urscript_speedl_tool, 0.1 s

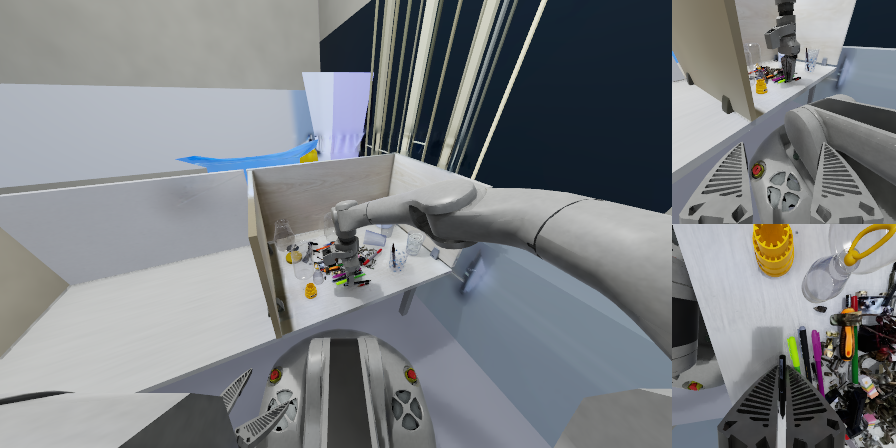R 61 642 536, 10 99 2, -21 0 98, 9. L -175 606 171, 42 53 74, 87 0 -49, 119. Base. Camera 657, 0 54 84, 100 0 0

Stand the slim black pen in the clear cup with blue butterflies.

speedl(in_tool([-0.020, 0.009, -0.081, -0.04, -0.04, -0.07]), a=5) # right
rq_move(255) # right
speedl(in_tool([0.000, 0.000, 0.000, 0.00, 0.00, 0.00]), a=5) # left
rq_move(3) # left
set_base([0.000, 0.000, 0.00])
